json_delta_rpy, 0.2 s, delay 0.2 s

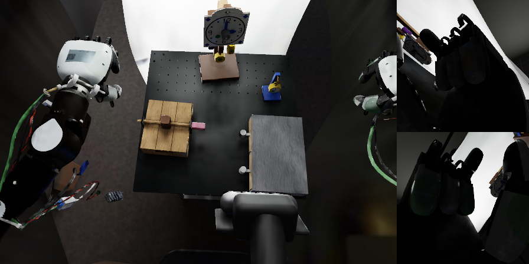R 462 -284 231, 39 52 -76, -92 18 -34, 29, tips 40 99 69, 43 47 77, 23 76 1, 39 72 -12, 53 71 -25. L 443 294 246, 36 -55 -76, 93 10 37, 26, tips 33 -99 75, 36 -50 82, 15 -76 10, 30 -76 -4, 44 -76 -15. Camera 114 81 784, 36 2 -93, 6 -100 0

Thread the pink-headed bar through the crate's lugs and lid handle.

{"right": {"grip": 0.36}, "left": {"position": {"x": -0.1, "y": -0.7, "z": 0.1}, "grip": 0.34}}
